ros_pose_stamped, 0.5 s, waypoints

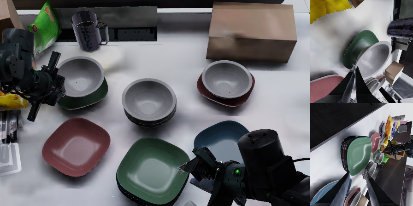R 277 -67 106, 40 68 -62, 29 55 78, 40. L 526 231 74, 45 -24 -86, 77 -39 51, 4. Camera 7 0 708, 60 0 -80, -3 -100 -2
right_pose: {position: {x: 0.2773, y: -0.0670, z: 0.1065}, orientation: {x: 0.223, y: 0.873, z: 0.418, w: 0.121}}
right_gripper: {position: 0.0404}
left_pose: {position: {x: 0.5255, y: 0.2312, z: 0.0743}, orientation: {x: 0.821, y: 0.504, z: 0.134, w: 0.231}}
left_gripper: {position: 0.0045}

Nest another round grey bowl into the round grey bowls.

right_pose: {position: {x: 0.2737, y: -0.0687, z: 0.1096}, orientation: {x: 0.224, y: 0.875, z: 0.415, w: 0.111}}
right_gripper: {position: 0.0405}
left_pose: {position: {x: 0.5263, y: 0.2315, z: 0.1020}, orientation: {x: 0.820, y: 0.503, z: 0.136, w: 0.236}}
left_gripper: {position: 0.0000}
